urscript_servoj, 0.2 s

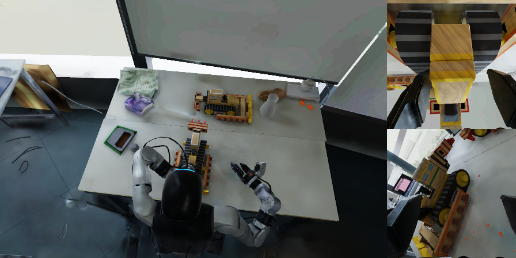R joints 4 -35 -42 -15 77 70 33, 260 -210 113, 78 61 -16, 31 -59 -74, 81. L joints -99 30 -108 -38 52 37 -87, 265 4 77, 67 -2 -74, 7 100 4, 56. Camera -153 -39 1107, 51 3 -86, 7 -100 0
servoj([0.0616, -0.6035, -0.7309, -0.2704, 1.3359, 1.2248, 0.5790]) # right
rq_move(3) # right
servoj([-1.7204, 0.5321, -1.8889, -0.6707, 0.9054, 0.6454, -1.5215]) # left
rq_move(80) # left

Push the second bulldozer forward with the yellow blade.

rq_move(0) # right
servoj([-1.7229, 0.5041, -1.9399, -0.6954, 0.9872, 0.7205, -1.5396]) # left
rq_move(81) # left
